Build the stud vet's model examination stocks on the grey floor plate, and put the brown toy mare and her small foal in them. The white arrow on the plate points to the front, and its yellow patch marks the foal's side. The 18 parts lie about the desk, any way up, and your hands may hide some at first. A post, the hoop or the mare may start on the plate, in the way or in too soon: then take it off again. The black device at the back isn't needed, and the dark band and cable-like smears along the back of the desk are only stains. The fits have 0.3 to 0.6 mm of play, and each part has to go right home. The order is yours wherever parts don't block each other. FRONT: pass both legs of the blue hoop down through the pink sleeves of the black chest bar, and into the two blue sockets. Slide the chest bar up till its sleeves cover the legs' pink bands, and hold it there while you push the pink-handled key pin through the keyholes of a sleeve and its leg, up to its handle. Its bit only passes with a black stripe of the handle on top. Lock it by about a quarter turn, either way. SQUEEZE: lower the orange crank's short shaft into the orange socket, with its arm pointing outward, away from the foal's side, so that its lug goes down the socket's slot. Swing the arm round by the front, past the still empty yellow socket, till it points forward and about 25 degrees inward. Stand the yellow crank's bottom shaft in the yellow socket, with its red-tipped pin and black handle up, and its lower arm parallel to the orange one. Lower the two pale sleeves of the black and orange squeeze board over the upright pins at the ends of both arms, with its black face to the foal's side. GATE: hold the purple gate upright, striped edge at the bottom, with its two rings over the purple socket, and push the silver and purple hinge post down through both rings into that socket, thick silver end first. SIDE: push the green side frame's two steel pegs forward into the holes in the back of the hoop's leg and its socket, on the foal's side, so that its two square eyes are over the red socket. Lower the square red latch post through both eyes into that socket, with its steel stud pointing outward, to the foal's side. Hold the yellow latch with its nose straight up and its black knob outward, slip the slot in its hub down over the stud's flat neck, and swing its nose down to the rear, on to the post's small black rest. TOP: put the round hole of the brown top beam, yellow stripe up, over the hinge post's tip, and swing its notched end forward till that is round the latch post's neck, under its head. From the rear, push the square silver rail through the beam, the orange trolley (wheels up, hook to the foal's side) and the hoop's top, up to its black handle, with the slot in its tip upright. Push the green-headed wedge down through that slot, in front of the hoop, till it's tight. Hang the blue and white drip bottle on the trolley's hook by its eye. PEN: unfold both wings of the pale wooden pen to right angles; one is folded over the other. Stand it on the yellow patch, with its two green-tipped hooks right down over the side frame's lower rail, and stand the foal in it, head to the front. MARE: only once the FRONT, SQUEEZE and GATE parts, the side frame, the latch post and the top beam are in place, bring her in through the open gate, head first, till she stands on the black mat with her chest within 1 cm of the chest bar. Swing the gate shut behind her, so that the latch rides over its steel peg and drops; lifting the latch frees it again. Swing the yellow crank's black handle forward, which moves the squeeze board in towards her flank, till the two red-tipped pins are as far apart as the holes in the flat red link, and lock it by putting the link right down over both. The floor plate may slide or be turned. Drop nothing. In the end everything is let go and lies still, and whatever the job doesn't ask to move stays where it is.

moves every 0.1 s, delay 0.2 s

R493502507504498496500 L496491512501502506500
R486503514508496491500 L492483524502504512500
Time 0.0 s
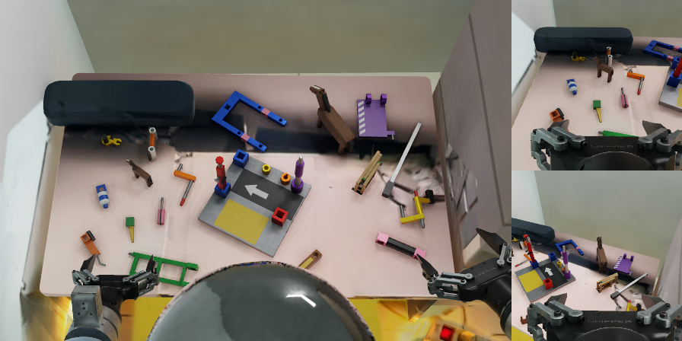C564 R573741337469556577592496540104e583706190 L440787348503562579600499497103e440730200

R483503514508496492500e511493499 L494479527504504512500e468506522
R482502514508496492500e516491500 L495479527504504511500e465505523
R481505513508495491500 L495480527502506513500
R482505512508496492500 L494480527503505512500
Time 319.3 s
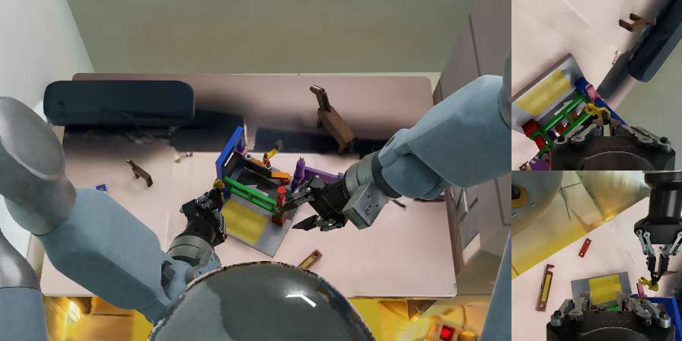C564 R514766354444583506433451556037e577617331 L485771371520554582449434556010e428654328

L516503483508517503490e492516498
L516502484508517503490e485517496
L512502486508514503490
L515500486509515503490
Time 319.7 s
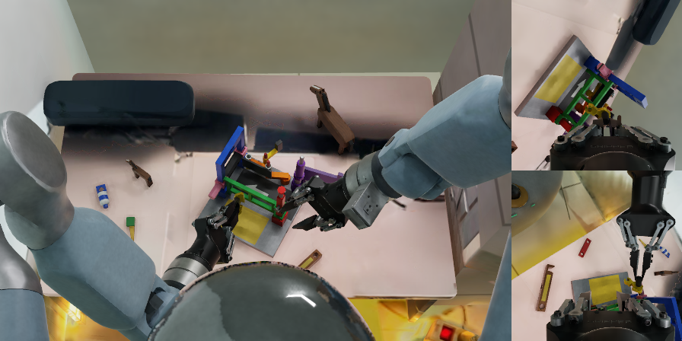C564 R514766354444583506433451556037e577617331 L495771363540544580469424557010e426660328

L516501486508517503490e492511497
L514502487508515503490e484511495
L508501492507511502490
L510500492505510502490
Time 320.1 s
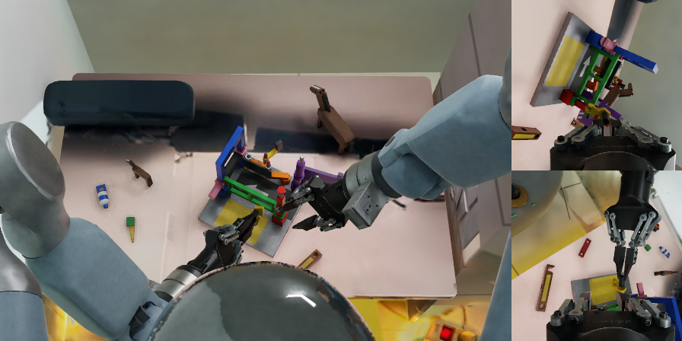C564 R514766354444583506433451556037e577617331 L502771357556537574485417553010e424664327

L504500497503505501490e484506494
L504499498503504501490e477508492
L503500498503504500490
L506499497503505500490
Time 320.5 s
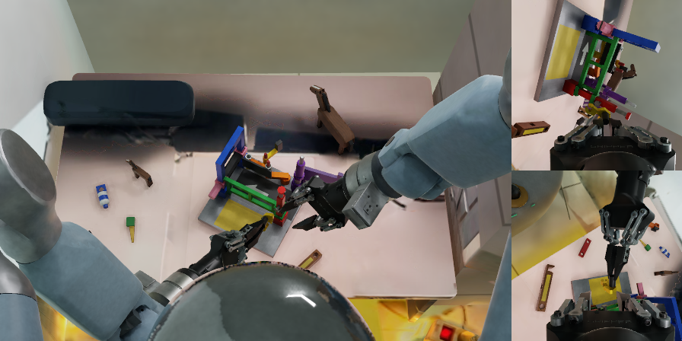C564 R514766354444583506433451556037e577617331 L505771355562535570492414550010e421666325

L504500496503505501490e494503498
L505500495503505501490e493503497
L504500497503504501490
L504499499502503500490
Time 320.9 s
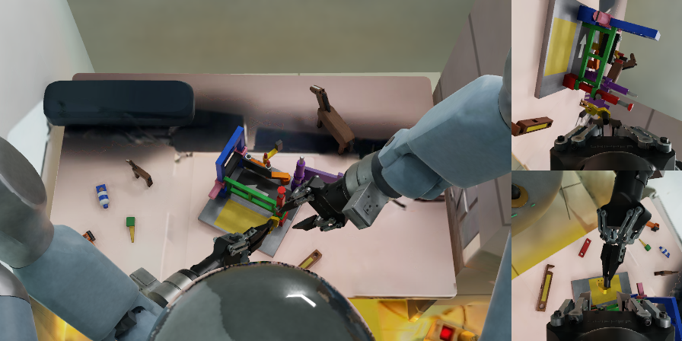C564 R514766354444583506433451556037e577617331 L507771353567533567496412548010e419667324

hold
hold
hold
hold
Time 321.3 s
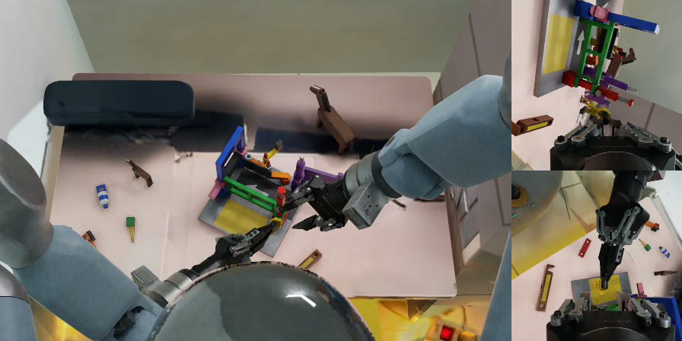C564 R514766354444583506434451556037e576618332 L508771353568532566497411546010e419668324

R496507500501501501500
R493513500502502501500
R494512498502502500500
R494508500
R494507500
R495507501
